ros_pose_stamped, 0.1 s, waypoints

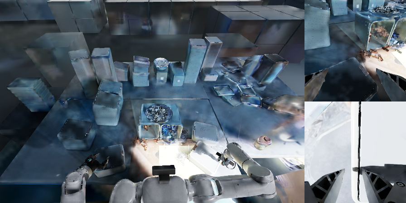R 232 -547 104, -1 1 -100, 71 70 1, 27. L 254 405 325, 77 -30 -56, -36 -93 0, 83. Camera -112 60 1269, 69 -3 -72, -5 -100 -1
right_pose: {position: {x: 0.2319, y: -0.5468, z: 0.1037}, orientation: {x: -0.386, y: -0.922, z: -0.006, w: 0.006}}
right_gripper: {position: 0.0274}
left_pose: {position: {x: 0.2536, y: 0.4051, z: 0.3251}, orientation: {x: 0.869, y: -0.161, z: 0.461, w: 0.086}}
left_gripper: {position: 0.0826}

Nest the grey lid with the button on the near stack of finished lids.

right_pose: {position: {x: 0.2315, y: -0.5468, z: 0.0964}, orientation: {x: -0.386, y: -0.923, z: -0.004, w: 0.006}}
right_gripper: {position: 0.0281}
